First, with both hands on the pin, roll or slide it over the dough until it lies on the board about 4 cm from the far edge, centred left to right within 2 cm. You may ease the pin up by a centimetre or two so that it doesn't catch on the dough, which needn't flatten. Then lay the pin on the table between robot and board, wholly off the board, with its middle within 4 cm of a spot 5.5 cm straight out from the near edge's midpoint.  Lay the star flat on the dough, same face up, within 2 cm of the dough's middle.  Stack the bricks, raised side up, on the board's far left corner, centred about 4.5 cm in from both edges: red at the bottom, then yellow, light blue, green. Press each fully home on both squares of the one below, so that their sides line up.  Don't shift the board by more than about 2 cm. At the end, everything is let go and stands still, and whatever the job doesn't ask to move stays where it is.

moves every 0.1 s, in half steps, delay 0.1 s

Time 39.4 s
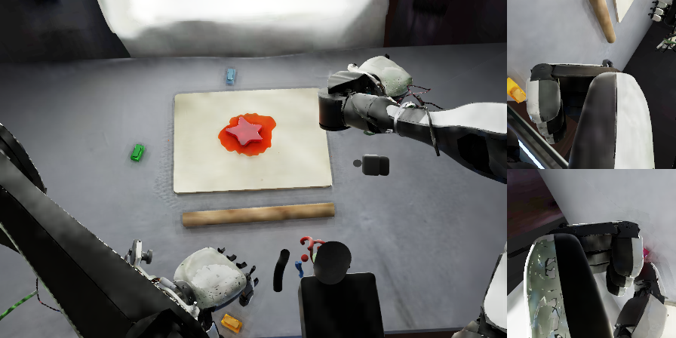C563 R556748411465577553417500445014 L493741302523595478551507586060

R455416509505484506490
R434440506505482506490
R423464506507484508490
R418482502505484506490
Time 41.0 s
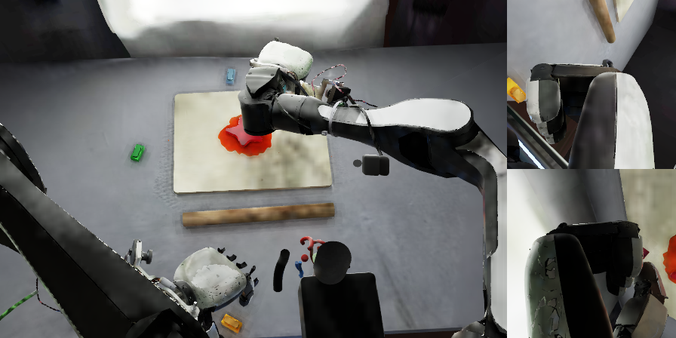C563 R501738410439571534450499414014 L493741302523595478551507586060

R407490496502482506490
R407490496502482506490
R407490496501482504490
R407496496504482505490
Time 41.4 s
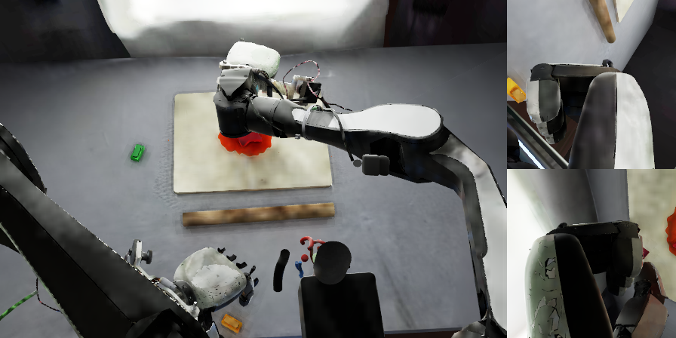C563 R488738410435571528459498409014 L493741302523595478551507586060

R414500495502484506490
R424504491501486504490
R449502493501492504490
R468512496503494503490
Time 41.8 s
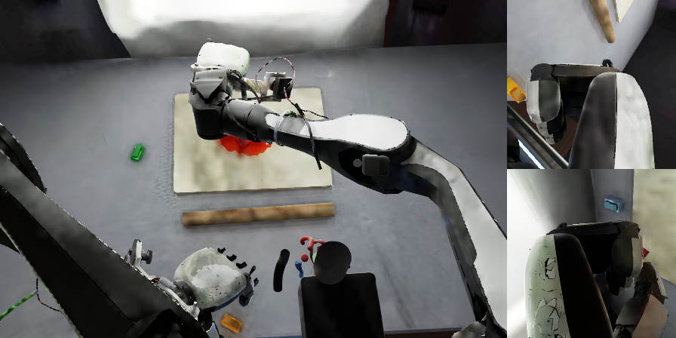C563 R476739409431569523467499406014 L493741302523595478551507586060

R480520499501494502490
R489526499
R490524498500498503490
R492512499
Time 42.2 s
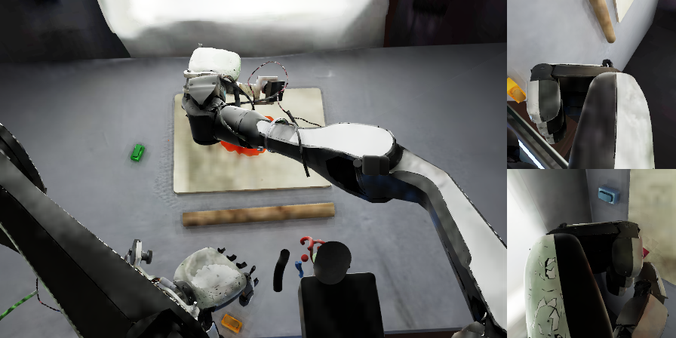C563 R474744409430568522470499405014 L493741302523595478551507586060

R493508498
R496508501
R497510503
R497512503
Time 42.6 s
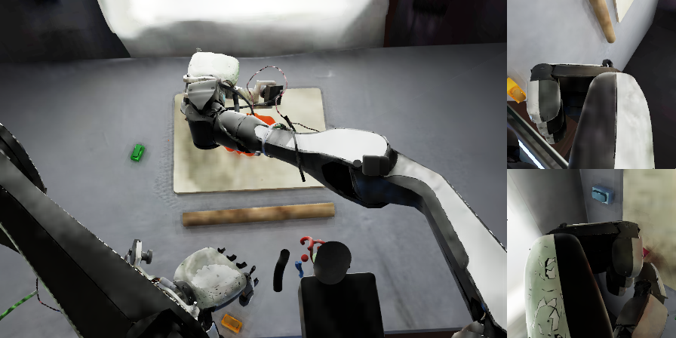C563 R473746409430568521470499404014 L493741302523595479551507586060

R496512501
R496506501
hold
hold
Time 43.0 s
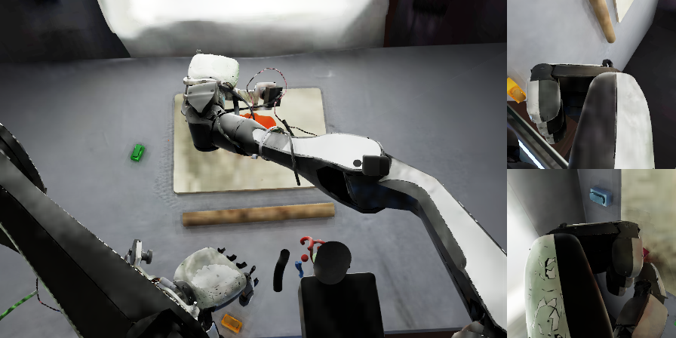C563 R473747410430568522471500404014 L493741302523595479551507586060

hold
hold
R499500498500500500539
R499500498500500500539
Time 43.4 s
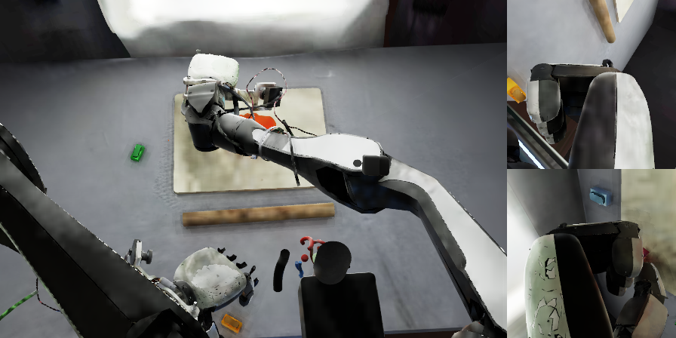C563 R473747410430568522470500404016 L493741302523595479551507586060

R499500498500500500531
R500500500500500500518
R499500498498500501511
R497500497498500501508
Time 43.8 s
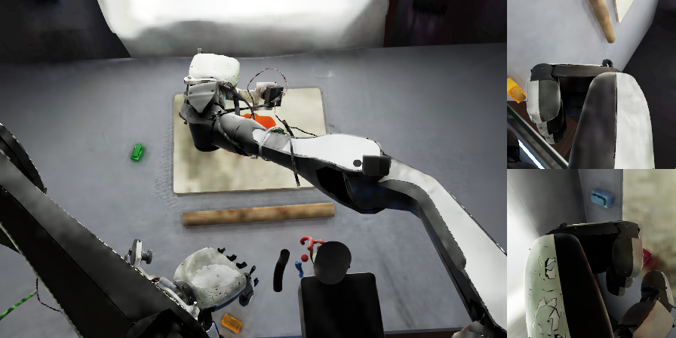C563 R474747410430568523470501405041 L493741302523595479551507586060

R497500497498500501506
R497500497498500501505
R496500495498498501505
R496500495
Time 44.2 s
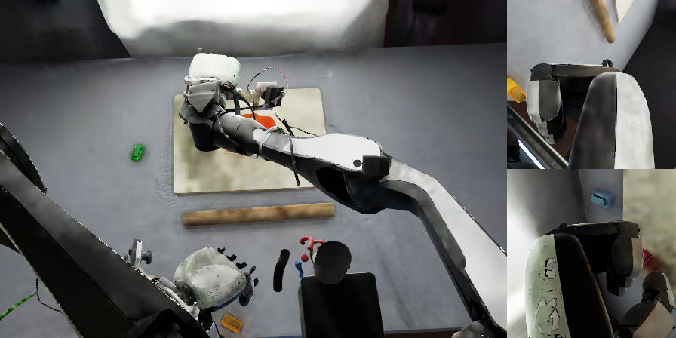C563 R473747410430568522470501405043 L493741302523595479551507586060

hold
hold
R497476500
R497454500
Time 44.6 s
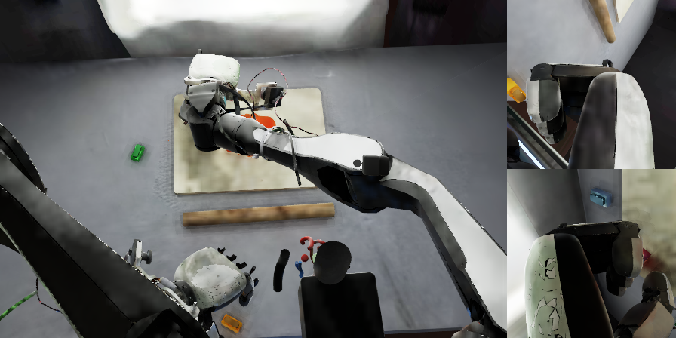C563 R473747408430568520471499404043 L493741302523595479551507586060

R517430498
R538410507504498502500
R570430511
R593456513506500500500
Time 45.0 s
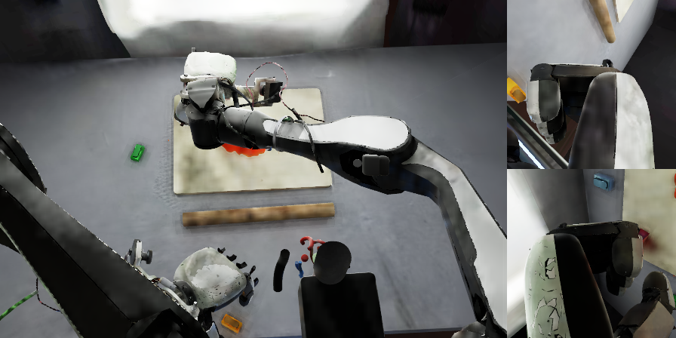C563 R474736404428567517476498403043 L493741302523595479551507586060

R601476510
R600486503502500499500
R599490499
R597492499503500500500
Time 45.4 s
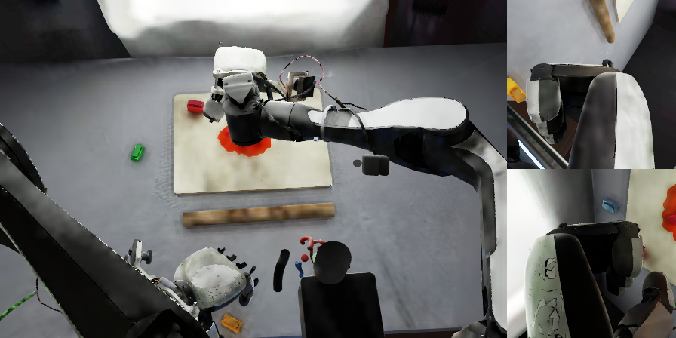C563 R489734402427567514478498402043 L493741302523595479551507586060

R598492500504500499500
R599494499503500497500
R595494497503500497500
R595492494503498497500
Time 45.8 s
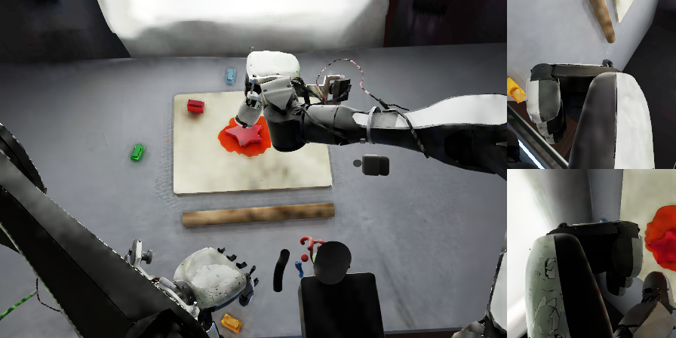C563 R505733398427567513481498402043 L493741302523595479551507586060

R595492494503498500500
R594492496503498500500
R597492496
R597492493503500497500
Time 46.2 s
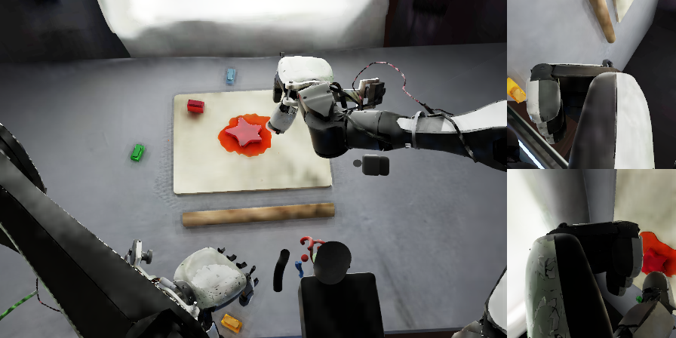C563 R517733395426566510484498401043 L493741302523595479551507586060

R593492491503498497500
R594494493
R597492493503498497500
R594492493
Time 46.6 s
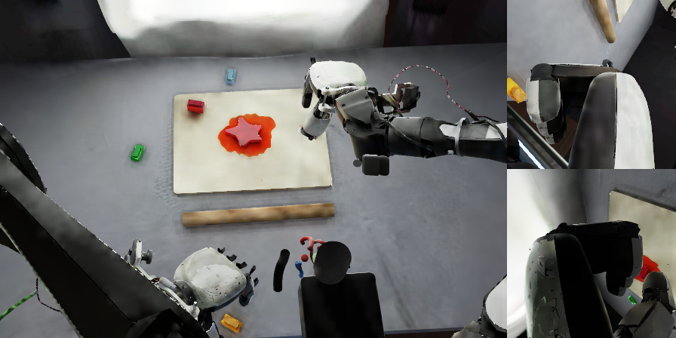C563 R531732392425566508488498401043 L493741302523595479551507586060

R596492492503498497500
R594494490
R590494491503498495500
R568496497503500495500
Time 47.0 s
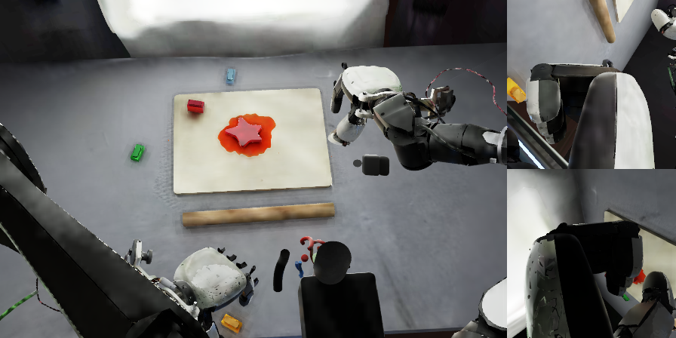C563 R545732388425566506490498400043 L493741302523595479551507586060

R557494499
R548494498503498497500
R541496496
R543496500
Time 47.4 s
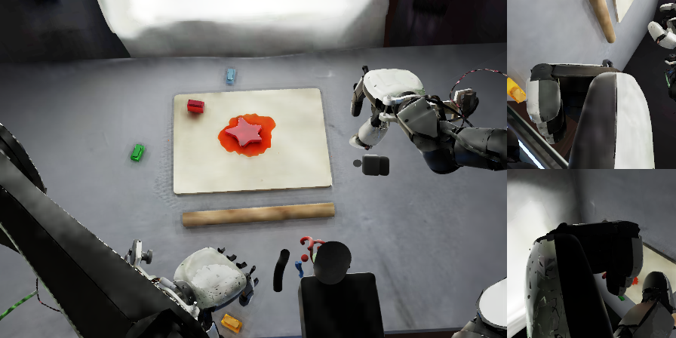C563 R553731387425566505492498400043 L493741302523595479551507586060

R534496500
R527496501
R523496502502498499500
R523494502
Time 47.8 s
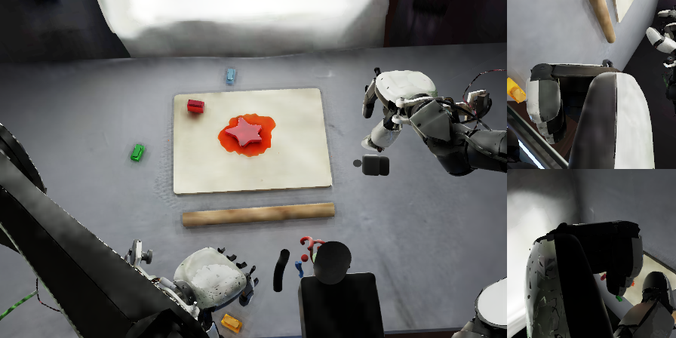C563 R557731386425566504493498400043 L493741302523595479551507586060

R525494502
R524494506
R515496505
R510496505
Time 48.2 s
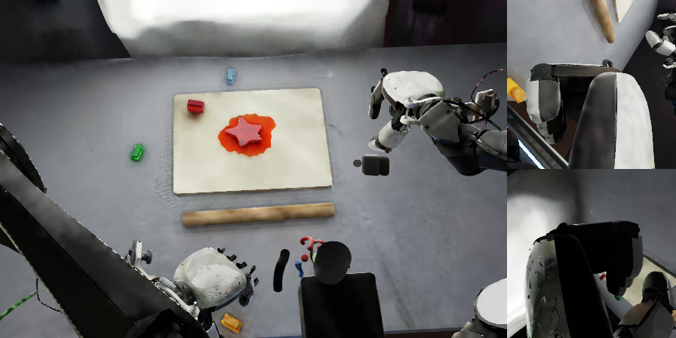C563 R559731385425566504493498400043 L493741302523595479551507586060

R504496505
R504496505
R504496505
R505496506
R504496507
R504494507
R504494507
R504494507
R504496507
R504496507
R504494507
R504494507 L502516499499504498481
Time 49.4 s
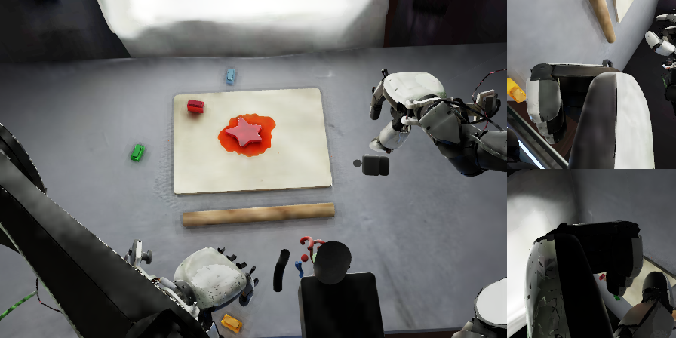C563 R559731385425566504493498400044 L493741302523595479551507586060

R502494506 L503530500499510498481
R504496507 L503532500499510498489
R504496507 L501528502
R504494507 L502522499
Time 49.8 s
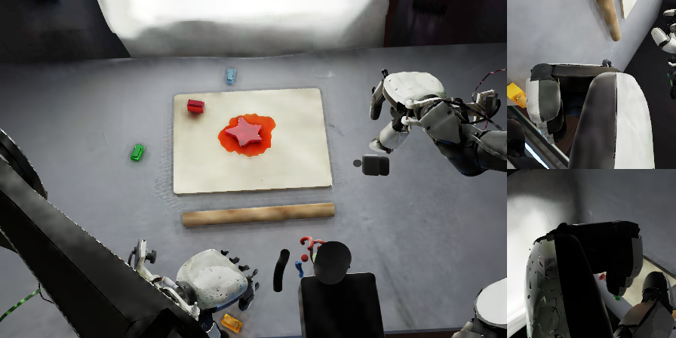C563 R559731385425566504493498400044 L493746302523595477554507584043

R502494506 L502520499
R504494507 L502518499
R504494507 L500518500
R504494507 L500518500
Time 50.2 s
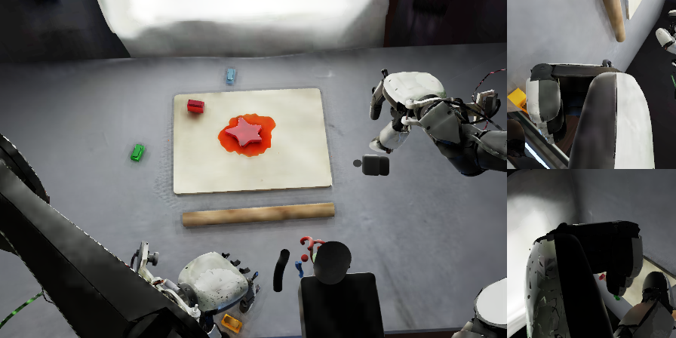C563 R559731385425566504493498400044 L493748302523594477555507583043

R504494507 L502518499
R504496507 L502512499
R504496505 L502506499
R503498503
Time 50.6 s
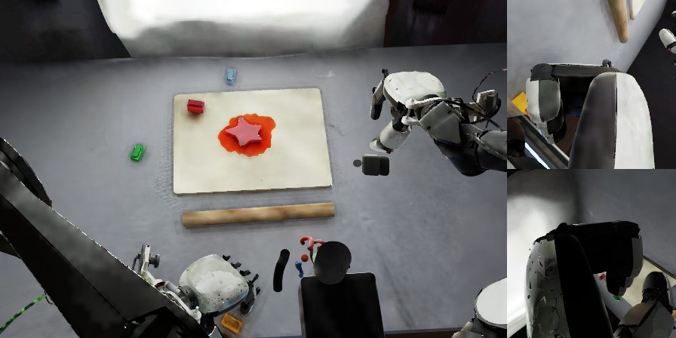C563 R560731385425566504493498400044 L493750302524594477555507583043

R503498503
R501498504
R501498504
R501498504
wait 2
L500502500500500500491
L500502500500500500491
L499502498500500500481
L497500500500500500481
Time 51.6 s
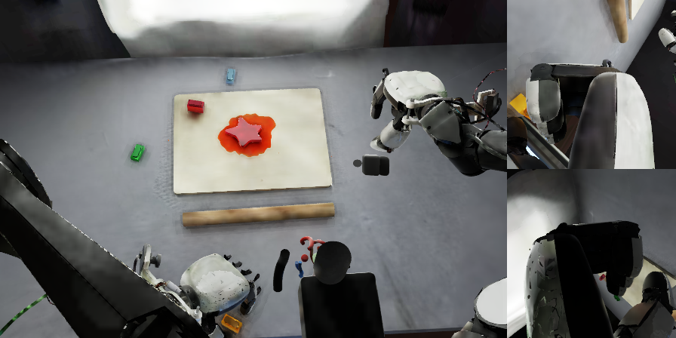C563 R560731386425567505493499400044 L494750302524594477555506583030

L497498500500500500482
L497498500500500500487
L499498498500500500490
L499498498500500500495
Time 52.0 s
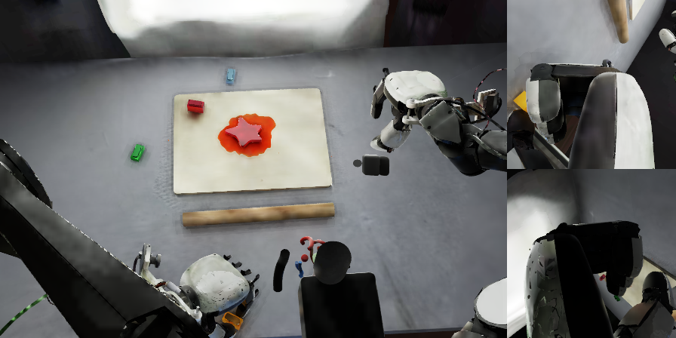C563 R560731386426567505493499400044 L494751302524594477555506583014

L499498498500500500495
L497498500500500500495
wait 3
L499474498
L500450500
L495432522500498500490
L489428546501494502490
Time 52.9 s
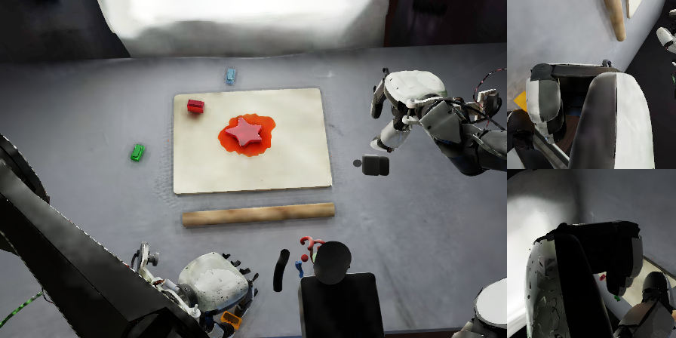C563 R560731386426567505493499400044 L494744301525593475555508583014

L482450571505494503490
L480472584507494505490
L481486585505496503490
L481492585505494503490
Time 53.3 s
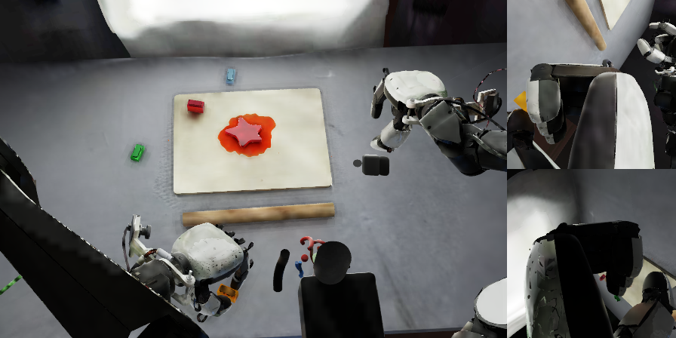C563 R560731386426567505493499400044 L491737314526593475551509586014

L481492588507494502490
L484492582504494502490
L484494585504496502490
L485492584504496502490
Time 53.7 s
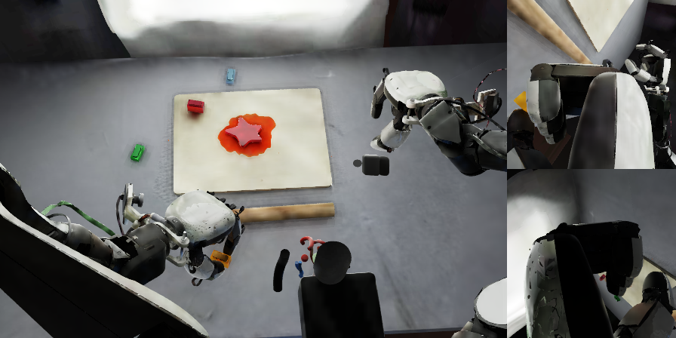C563 R560731386426567505493499400044 L488737328526594476547509588014

L484494585506496500490
L485492584506494500490
L485494584504494502490
L488494579503494500490
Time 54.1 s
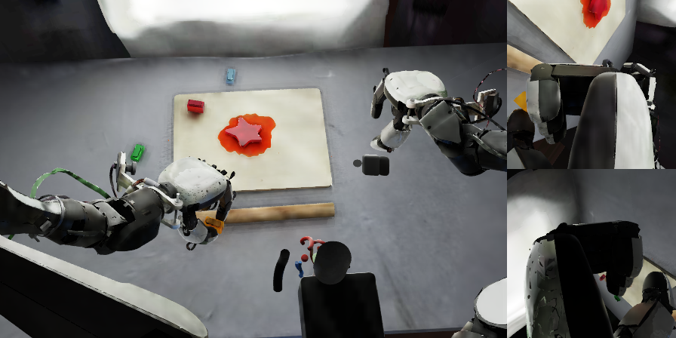C563 R560731386426567505493499400044 L485736343527594479543508590014

L487494580503496500490
L488494581503496500490
L488496581504496502490
L490494580506494500490
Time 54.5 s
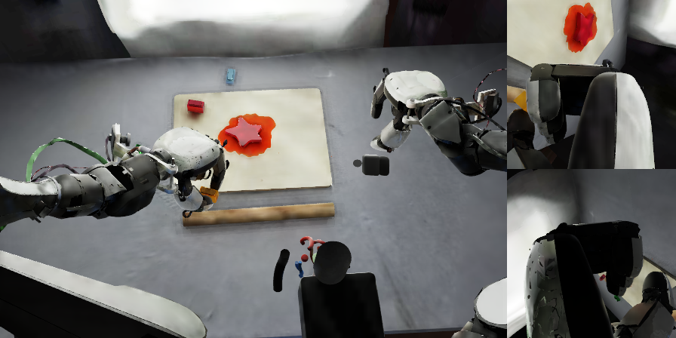C563 R560731386426567505493499400044 L482735358528594480539508592014

L490496580504496502490
L488496579503496500490
L487496580504496502490
L488496581504496502490
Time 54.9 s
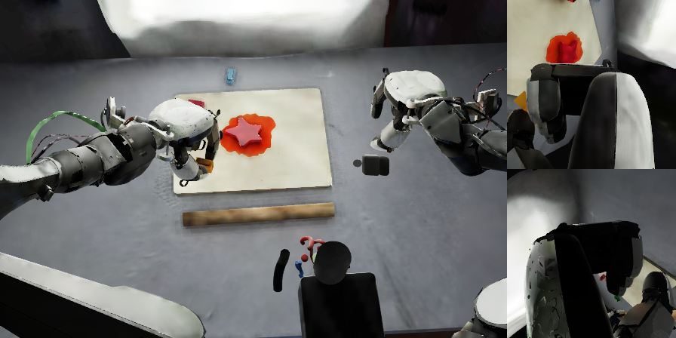C563 R560731386426567505493499400044 L479734373529594481535508593014

L490496580504496502490
L490496580504496502490
L488496581
L488498579505498503490
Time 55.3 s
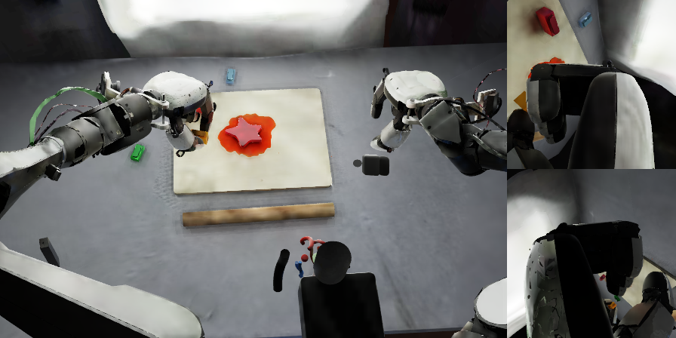C563 R560731386426567505493499400044 L476734388530594482531508595014

L487500580507498505490
L491498576503496500490
L492500570503498503490
L498500544
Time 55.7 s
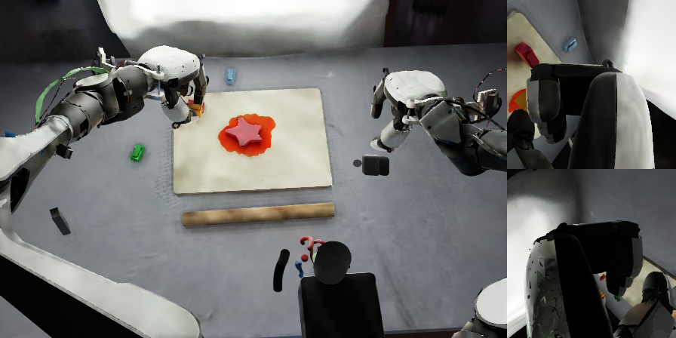C563 R560731386426567505493499400044 L474733400530594483527508596014

L502504536
L502506533502500499490
L500508534
L499508527500498500490
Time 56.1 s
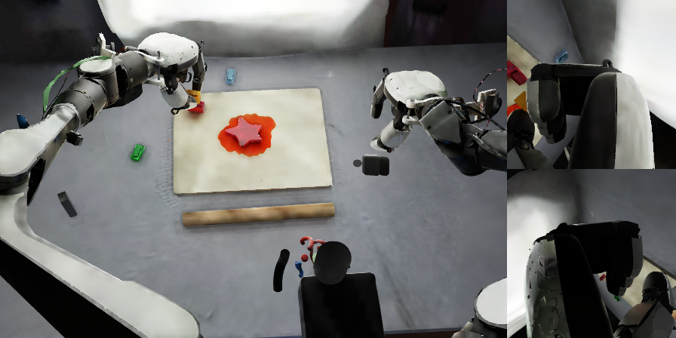C563 R560731386426567505493499400044 L473734406530594485527507596014

L502504517
L505508506
L505512503
L504516502
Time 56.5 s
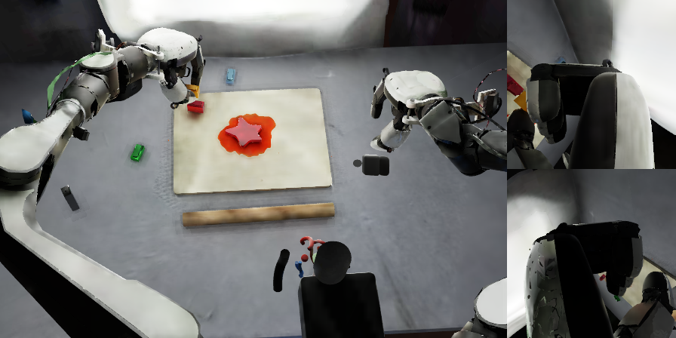C563 R560731386426567505493499400044 L473736409530594485526507596014

L503518500
L502518499
L504512499
L503508497
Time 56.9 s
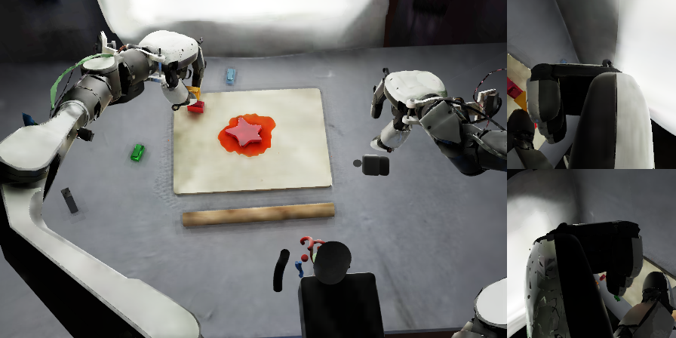C563 R560731386426567505493499400044 L473738409530594485526507596014

L503502497
hold
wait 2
L502506499
L504512499
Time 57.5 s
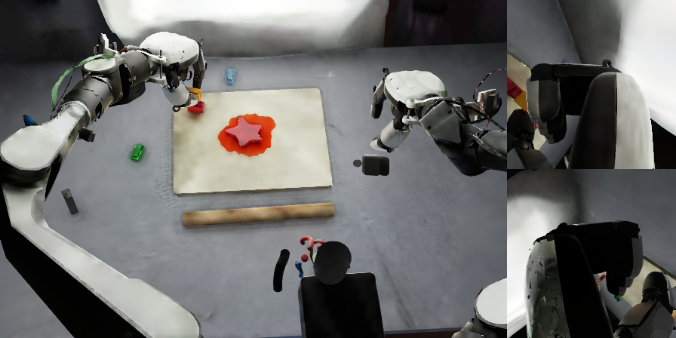C563 R560731386426567505493499400044 L473739409530594485526507596014

L506516498
L507516496
L506512498
L504506499
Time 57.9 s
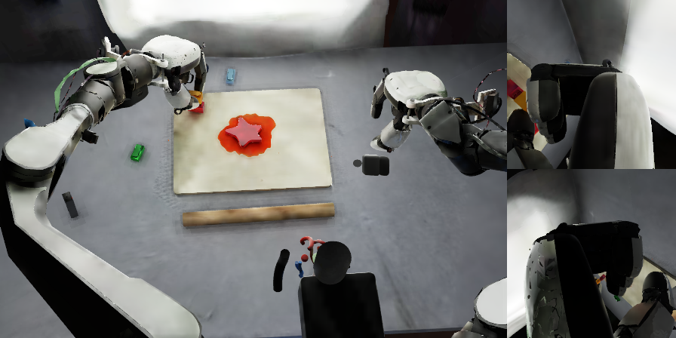C563 R560731386426567505493499400044 L474741409530594485526507596014

hold
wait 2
L500506500
L500512500
L500512497
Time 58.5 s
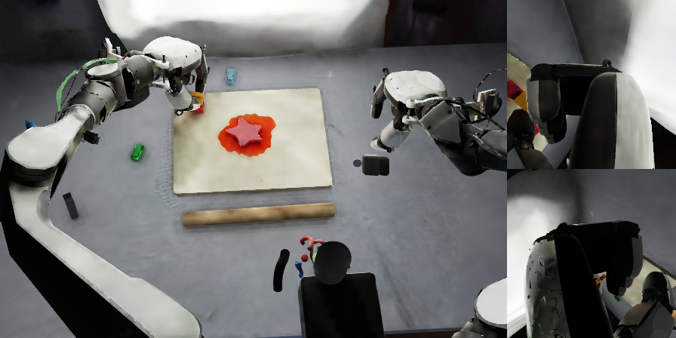C563 R560731386426567505493499400044 L474742409530594485526507596014

L502508499
L502504499
hold
hold
